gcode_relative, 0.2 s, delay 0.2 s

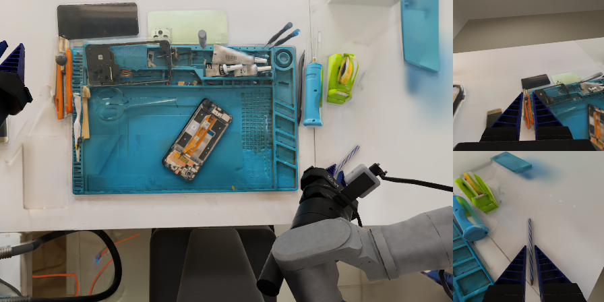R 253 -262 11, 52 -48 -70, -68 -73 0, 19. L 438 293 201, 81 -12 -57, -14 -99 0, 22. Camera 290 12 699, 0 -6 -100, 1 -100 6

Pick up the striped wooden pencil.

T1 G91 G1 X0.2 Y-0.3 Z0.0 A-0.1 B-0.2 C-0.1 S17.1
T2 G91 G1 X0.0 Y0.0 Z0.0 A0.0 B0.0 C0.0 S23.3
